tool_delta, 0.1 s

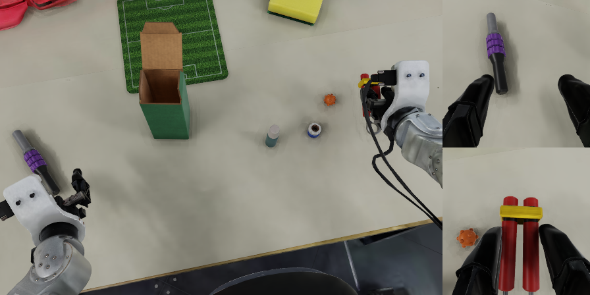R 267 617 333, -10 60 80, 100 7 7, 33. L -255 600 162, -34 52 78, 89 -10 45, 54. Camera 672, 0 94 35, 100 0 0

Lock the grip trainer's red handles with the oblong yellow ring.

R497523509488497502498 L492483507514499500500
